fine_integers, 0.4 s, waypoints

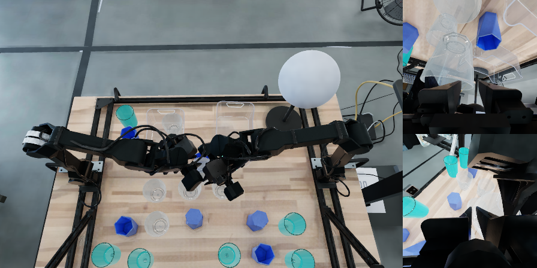R -66 6 212, -27 61 -75, 87 49 9, 8. L 2 39 218, 28 -65 -70, 87 48 -10, 28. Camera -285 20 1018, 43 0 -90, -1 -100 -1
-6565,628,21152,-12200,-21815,-5668,780,161,3882,21760,11928,21306,-6196,2823

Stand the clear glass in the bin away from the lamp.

-6565,624,21144,-12290,-21747,-5642,0,509,3323,20985,11928,21311,-6202,0
